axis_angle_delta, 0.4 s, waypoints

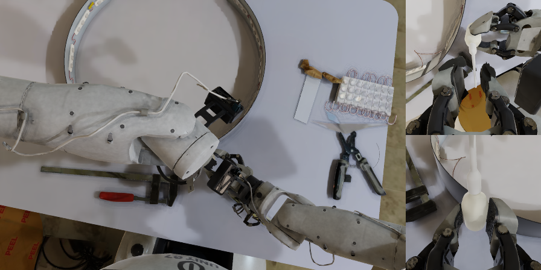R 312 7 94, 44 85 -30, 90 -43 10, 32. L 307 24 195, 6 -13 -99, -53 -84 7, 18. Camera 220 3 897, 18 3 -98, 19 -98 0

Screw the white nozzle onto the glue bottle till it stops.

right position: 0.0 -0.1 -0.1; rotation: 0.71 0.39 -0.59 0.7; gripper: 0.0
left position: 0.0 -0.2 -1.4; rotation: 0.61 0.40 -0.68 0.7; gripper: 0.0
